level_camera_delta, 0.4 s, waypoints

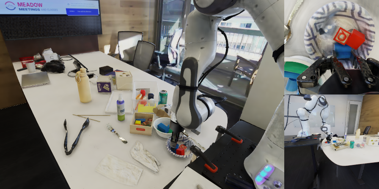R 176 618 621, -3 100 -1, -35 -2 -94, 37. Camera 648, 1 46 89, 100 -2 0

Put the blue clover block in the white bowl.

R502498500500499500464
